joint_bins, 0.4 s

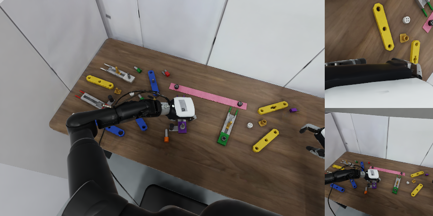R joints -3 -61 8 -12 -32 -10 14, 413 -342 129, 14 31 -94, 79 54 30, 48, tips -49 122 171, -44 187 168, -39 122 101, -55 121 97, -76 122 92. L joints -37 45 -58 -4 46 -7 -16, 400 115 14, 0 0 -100, 30 -95 0, 53, tips 31 119 179, 29 190 176, 27 120 107, 46 120 106, 67 124 106. Camera 56 99 807, 42 13 -90, 31 -95 0

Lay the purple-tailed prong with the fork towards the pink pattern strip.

128 128 128 128 128 128 128 119 128 128 128 128 128 128 128 128 128 128 128 128 128 128 128 128 128 127 129 127 128 129 55 127 136 126 127 121 127 128 128 128 128 128 128 128 128 128
